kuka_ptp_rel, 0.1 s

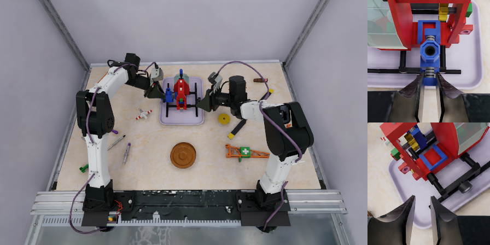R joints 14 108 58 22 -47 -1, 412 -72 100, 40 86 -32, 80 -50 -34, 24. L joints -9 133 114 -55 58 72, 467 103 96, 0 -86 -50, -100 -1 1, 16. Camera -114 -18 855, 49 2 -87, 0 -100 -2

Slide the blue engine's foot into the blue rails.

R: GRIP(22.8)
L: PTP_REL {A1 -0.29, A2 0.04, A3 -0.01, A4 0.52, A5 -0.08, A6 -0.49}
L: GRIP(0.0)
